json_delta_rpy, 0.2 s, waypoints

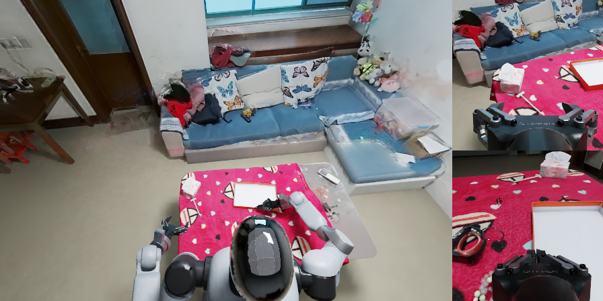R 471 -99 21, 5 83 -56, 100 -7 -1, 3. L 308 351 237, 80 -20 -57, -26 -97 -2, 102. Camera -107 60 1356, 63 3 -78, 3 -100 -2

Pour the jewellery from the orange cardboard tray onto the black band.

{"right": {"position": {"x": 0.5, "y": -0.4, "z": -2.0}, "rotation": {"roll": -0.2, "pitch": -0.1, "yaw": 0.1}, "grip": 0.00}}
